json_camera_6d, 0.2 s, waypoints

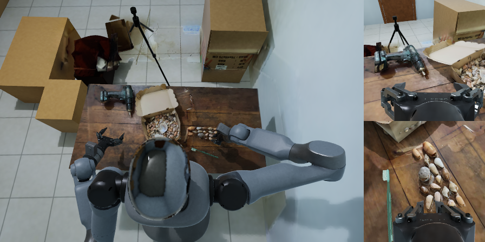R 190 111 1212, -30 17 94, 47 -83 30, 25. L -375 52 1105, 22 -54 81, 96 28 -7, 103. Camera 1211, 0 -34 -94
{"right": {"position": [0.190, 0.111, 1.212], "rotation": [-0.828, -0.533, -0.174, 0.471, -0.830, 0.299], "gripper": 0.025}, "left": {"position": [-0.375, 0.052, 1.105], "rotation": [0.191, -0.792, -0.580, 0.957, 0.283, -0.070], "gripper": 0.103}}

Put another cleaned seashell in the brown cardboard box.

{"right": {"position": [0.187, 0.116, 1.227], "rotation": [-0.828, -0.535, -0.169, 0.473, -0.828, 0.302], "gripper": 0.025}, "left": {"position": [-0.375, 0.052, 1.105], "rotation": [0.191, -0.792, -0.580, 0.957, 0.283, -0.070], "gripper": 0.103}}
